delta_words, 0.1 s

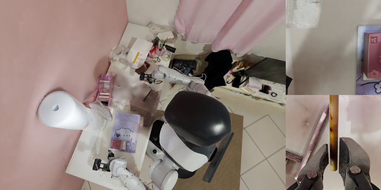R 63 1190 513, -34 94 5, 16 1 99, 12. L -270 1100 -185, -54 84 6, 14 2 99, 119. Camera 1249, 0 96 30, 100 0 0

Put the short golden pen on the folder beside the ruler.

R up 1 away 1 tipaway 0 close 12 L right 0 close 1
